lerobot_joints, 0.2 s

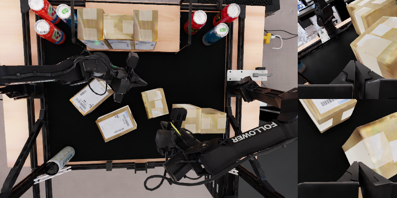R joints 31 103 85 -57 27 34, -134 -86 162, 27 44 -85, 96 -16 22, 0. L joints 11 99 47 32 26 34, 17 -16 165, -27 -91 -31, -83 38 -40, 0. Camera 6 6 751, -8 -7 -99, 0 -100 7
{"right_j1.pos": 31.2, "right_j2.pos": 103.0, "right_j3.pos": 85.0, "right_j4.pos": -56.6, "right_j5.pos": 27.4, "right_j6.pos": 33.7, "right_grip.pos": 0, "left_j1.pos": 11.4, "left_j2.pos": 99.3, "left_j3.pos": 47.1, "left_j4.pos": 31.8, "left_j5.pos": 26.4, "left_j6.pos": 33.9, "left_grip.pos": 0}

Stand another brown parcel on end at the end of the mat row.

{"right_j1.pos": 24.4, "right_j2.pos": 88.2, "right_j3.pos": 72.7, "right_j4.pos": -49.6, "right_j5.pos": 17.8, "right_j6.pos": 42.1, "right_grip.pos": 0, "left_j1.pos": 7.5, "left_j2.pos": 93.3, "left_j3.pos": 44.2, "left_j4.pos": 28.8, "left_j5.pos": 25.9, "left_j6.pos": 20.0, "left_grip.pos": 1}
